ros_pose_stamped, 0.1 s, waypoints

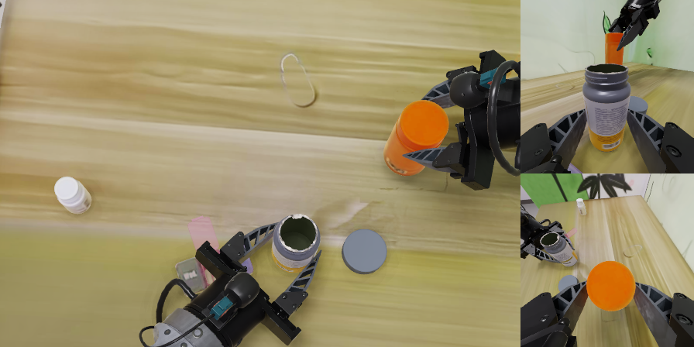R 385 -146 124, 11 63 -77, 98 -18 0, 52. L 274 -25 37, 74 -62 -26, -64 -77 0, 51. Camera 100 8 850, 30 2 -95, 5 -100 0
right_pose: {position: {x: 0.3847, y: -0.1456, z: 0.1241}, orientation: {x: -0.721, y: -0.603, z: -0.261, w: 0.220}}
right_gripper: {position: 0.0523}
left_pose: {position: {x: 0.2737, y: -0.0251, z: 0.0371}, orientation: {x: 0.746, y: -0.271, z: 0.572, w: 0.206}}
left_gripper: {position: 0.0512}

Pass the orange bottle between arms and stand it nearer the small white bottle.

right_pose: {position: {x: 0.3861, y: -0.1445, z: 0.1270}, orientation: {x: -0.720, y: -0.603, z: -0.263, w: 0.220}}
right_gripper: {position: 0.0107}
left_pose: {position: {x: 0.2746, y: -0.0263, z: 0.0364}, orientation: {x: 0.745, y: -0.271, z: 0.573, w: 0.206}}
left_gripper: {position: 0.0100}
